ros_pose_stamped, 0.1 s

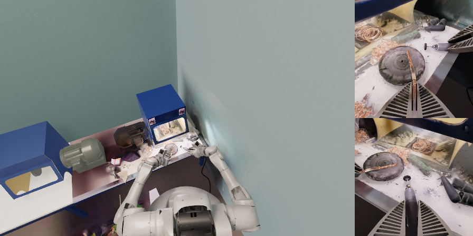R 614 -73 26, 51 46 -73, 73 -68 8, 23. L 566 98 21, 55 -39 -74, -54 -84 5, 7. Camera -122 46 1322, 65 -2 -76, -6 -100 -2
right_pose: {position: {x: 0.6138, y: -0.0733, z: 0.0260}, orientation: {x: -0.846, y: -0.387, z: -0.349, w: 0.111}}
right_gripper: {position: 0.0234}
left_pose: {position: {x: 0.5656, y: 0.0978, z: 0.0210}, orientation: {x: 0.898, y: -0.253, z: 0.340, w: 0.122}}
left_gripper: {position: 0.0072}

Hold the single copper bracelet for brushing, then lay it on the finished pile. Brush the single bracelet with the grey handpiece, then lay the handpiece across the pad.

right_gripper: {position: 0.0000}
left_pose: {position: {x: 0.5656, y: 0.0977, z: 0.0210}, orientation: {x: 0.898, y: -0.253, z: 0.340, w: 0.122}}
left_gripper: {position: 0.0000}
